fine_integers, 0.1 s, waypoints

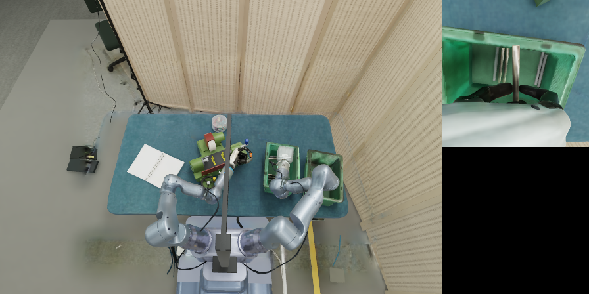R 441 -289 198, 5 0 -100, 100 1 5, 9, tips 1 107 99, -20 120 130, -26 79 87, -42 75 79, -59 69 78. L 441 -129 235, 16 -99 0, 99 16 0, 22, tips 2 93 115, 21 117 144, 30 69 105, 44 68 91, 58 62 77. Camera -152 -7 1407, 48 3 -88, 3 -100 -2
44066,-28930,19798,21810,22027,549,872,119,10690,9863,-1984,12017,12957,-2598,7860,8683,-4161,7450,7873,-5889,6896,7761,44104,-12890,23475,10951,12785,-10913,2233,165,9308,11477,2104,11742,14400,2970,6864,10532,4402,6803,9091,5810,6208,7657

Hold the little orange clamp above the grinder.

44131,-30929,16798,22488,22006,-9,0,111,10683,9891,-1982,12003,12952,-2598,7860,8683,-4160,7450,7872,-5889,6896,7761,44078,-12889,23513,10953,12770,-10943,0,167,9303,11487,2104,11745,14401,2966,6862,10519,4402,6803,9090,5808,6209,7650
